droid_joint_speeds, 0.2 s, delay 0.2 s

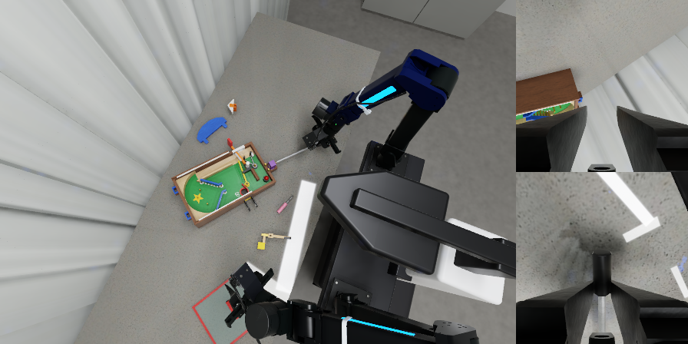R joints -12 98 30 -13 -8 -61, 231 -263 34, 13 15 -98, -76 64 -1, 19. L joints 18 67 30 -2 14 46, 326 313 218, 77 0 -64, 36 82 44, 30. Camera 303 190 962, 11 -26 -96, -92 -39 0

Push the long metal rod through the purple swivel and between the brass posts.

[0.04, 0.02, 0.01, 0.01, 0.01, 0.04, 1.00, 0.00, 0.00, 0.00, 0.00, 0.00, 0.00, 0.64]
